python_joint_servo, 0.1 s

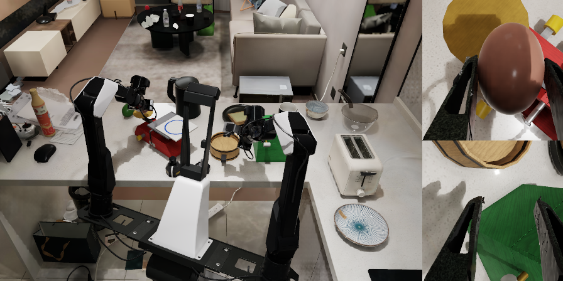R joints 41 94 -65 -5 -10 -70, 390 -72 154, 57 44 -69, 78 -3 62, 36. L joints 2 75 -56 3 16 -11, 394 391 185, 67 29 -68, 35 -93 -6, 43. Camera -623 -373 1003, 71 31 -63, 39 -92 -1
right.servo_j([0.714, 1.641, -1.135, -0.089, -0.168, -1.229])
right.gripper.move(0.036)
left.servo_j([0.033, 1.318, -0.969, 0.051, 0.273, -0.200])
left.gripper.move(0.043)

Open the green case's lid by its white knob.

right.servo_j([0.686, 1.607, -1.093, -0.120, -0.145, -1.138])
right.gripper.move(0.040)
left.servo_j([-0.134, 1.328, -1.032, 0.103, 0.388, -0.235])
left.gripper.move(0.037)
